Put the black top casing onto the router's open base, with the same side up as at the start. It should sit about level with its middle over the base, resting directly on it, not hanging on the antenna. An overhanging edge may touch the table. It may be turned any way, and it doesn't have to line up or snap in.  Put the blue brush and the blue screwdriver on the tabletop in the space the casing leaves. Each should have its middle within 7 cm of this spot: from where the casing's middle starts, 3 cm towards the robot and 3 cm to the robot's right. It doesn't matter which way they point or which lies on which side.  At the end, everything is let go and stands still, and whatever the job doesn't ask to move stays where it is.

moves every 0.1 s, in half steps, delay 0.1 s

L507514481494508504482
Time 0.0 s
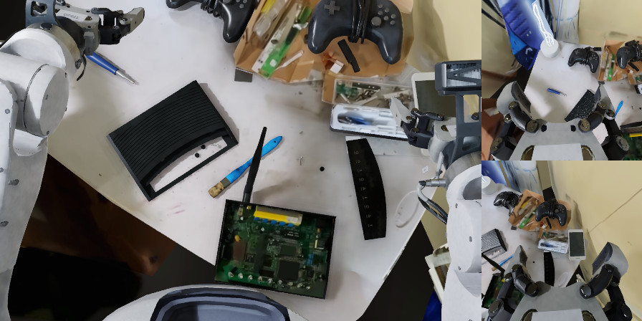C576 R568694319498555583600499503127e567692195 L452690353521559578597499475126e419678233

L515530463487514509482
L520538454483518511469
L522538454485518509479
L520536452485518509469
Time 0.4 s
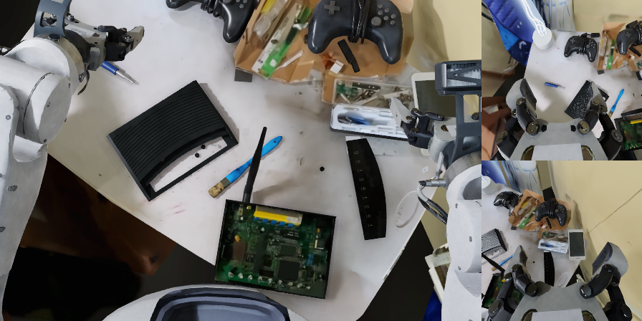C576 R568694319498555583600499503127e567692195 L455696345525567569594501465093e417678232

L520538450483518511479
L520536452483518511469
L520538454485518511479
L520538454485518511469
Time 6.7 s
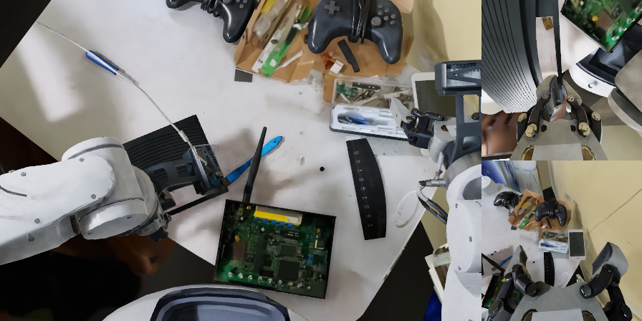C576 R568694319498555583600499503127e567692195 L470728278516599500538494408007e391652250

L508478447500518500495
L516480449500518500495
L528486450500520498495
L536488453500522498495
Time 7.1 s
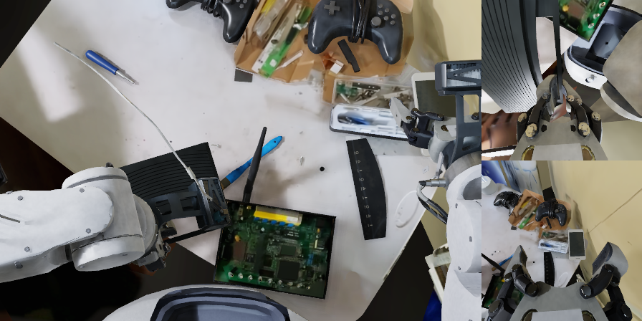C576 R568694319498555583600499503127e567692195 L472725269516599498528494404007e389650251

L543490454500524500495e529498534
L545490454500526500495e533496541
L545492458500524500495
L545494458500524500495
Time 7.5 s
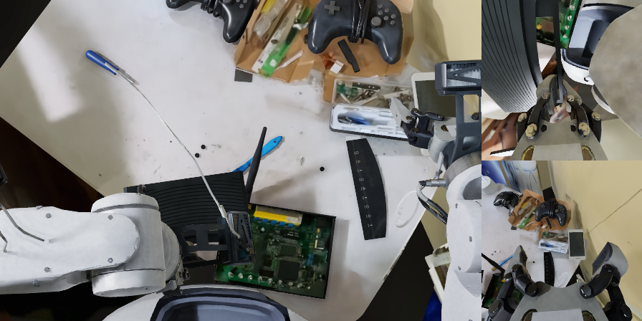C576 R568694319498555583600499503127e567692195 L481723259515599495511493401007e396651257

L550498468500522498495
L550502474500522498495e552496544
L551510490500518500495e558488552
L552514502502516502495
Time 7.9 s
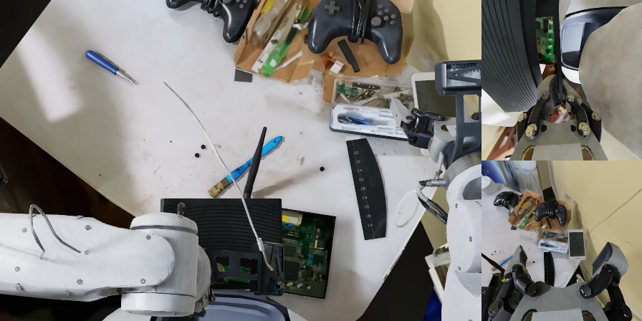C576 R568694319498555583600499503127e567692195 L491723254515599492497493400007e405653263

L557516506500514500495
L557518506500516500495
L549522506500514500495e559488533
L543526505500512500495e555482534
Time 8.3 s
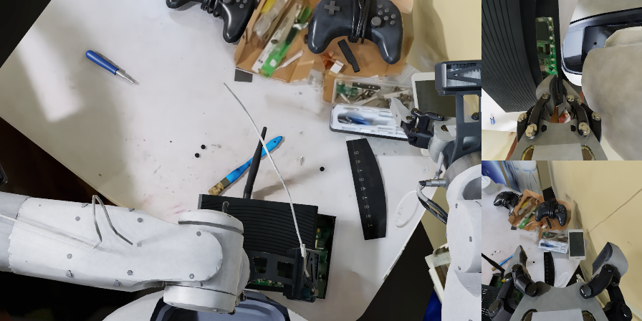C576 R568694319498555583600499503127e567692195 L502727255515598490487492401007e416654268

L525532508502508502495
L516538503
L508540499
L502540496e514502503
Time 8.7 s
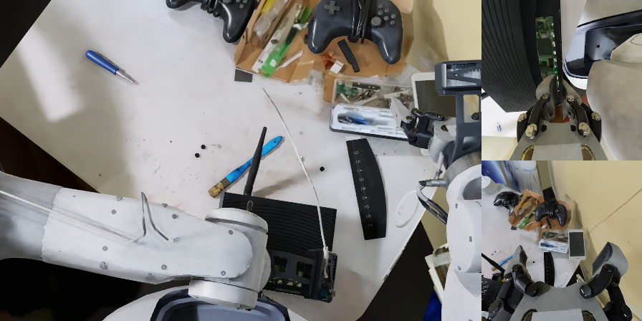C576 R568694319498555583600499503127e567692195 L506733256514599491485494401007e423653271

L500536496e510498505
L498532500
L500526500
L500524498
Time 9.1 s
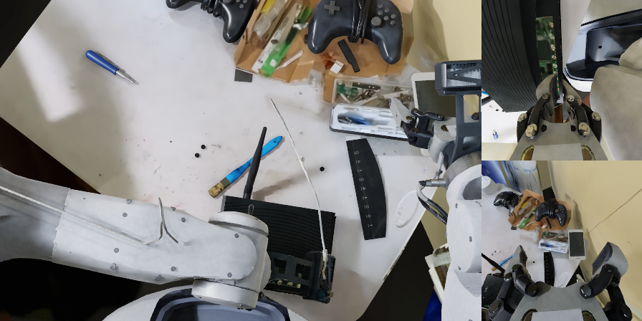C576 R568694319498555583600499503127e567692195 L506740256514599491484494401006e424653271

L500516496498502500514
L498508496498502500513
L500504496500502500510
L500502494
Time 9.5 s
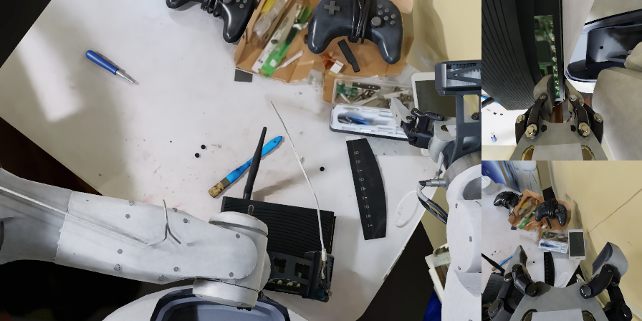C576 R568694319498555583600499503127e567692195 L506741257514599491484494401017e425654271

L500492494
L502482494
L493456519500494498505
L486432545500488494505
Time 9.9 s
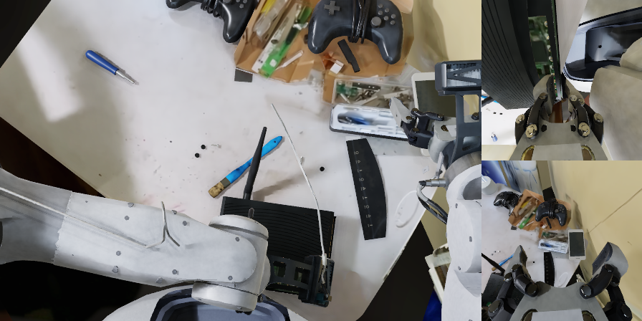C576 R568694319498555583600499503127e567692195 L505738256514599490484492402019e423652271

L484444555501486492508
L488466545504490494506
L490480531502492496500e479476508
L494482525500494496500e485478507
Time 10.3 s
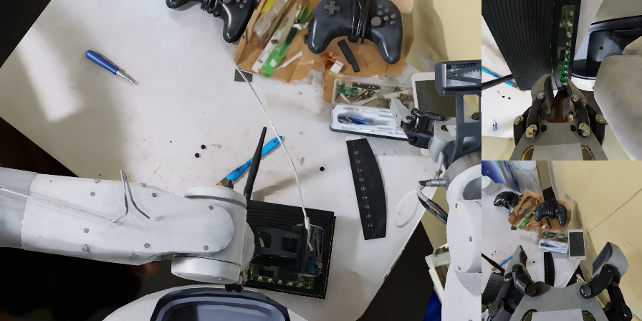C576 R568694319498555583600499503127e567692195 L503730264518598492492493401026e417648272

L492486523502494498500
L493490517
L497490516500496498500
L497490516500496496500
